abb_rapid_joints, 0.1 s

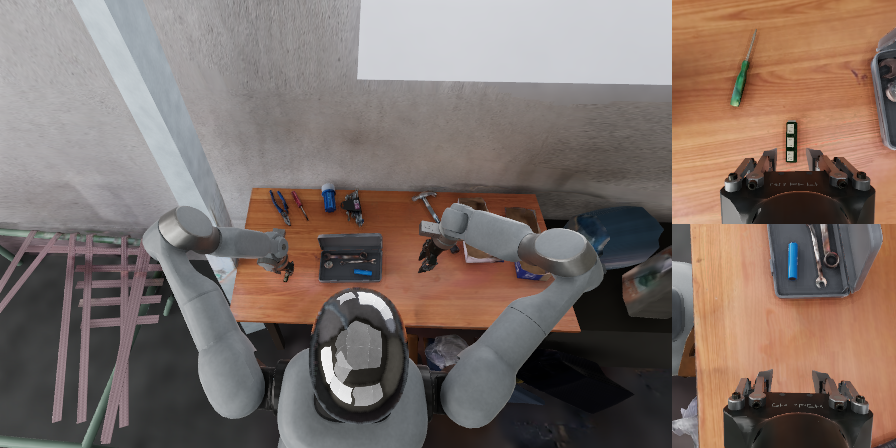R joints 45 50 -114 88 54 -20 -44, 492 -244 121, 2 21 -98, 99 -10 0, 48. L joints -43 -57 127 -97 -150 17 -22, 484 240 43, 20 -2 -98, -12 -99 0, 35. Camera -151 22 1343, 55 2 -83, 4 -100 -1
T_ROB_R: MoveAbsJ [45.3,49.6,-113.7,87.9,54.3,-20.5,-43.8], vmax, fine, tool0;
T_ROB_R: g_MoveTo 47.6;
T_ROB_L: MoveAbsJ [-42.7,-56.6,127.3,-97.0,-149.6,16.7,-22.3], vmax, fine, tool0;
T_ROB_L: g_MoveTo 34.9;

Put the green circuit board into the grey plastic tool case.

T_ROB_R: MoveAbsJ [45.3,49.5,-113.7,88.0,54.3,-20.5,-43.8], vmax, fine, tool0;
T_ROB_R: g_MoveTo 48.4;
T_ROB_L: MoveAbsJ [-42.7,-56.5,127.0,-97.0,-149.6,16.7,-22.5], vmax, fine, tool0;
T_ROB_L: g_MoveTo 35.2;
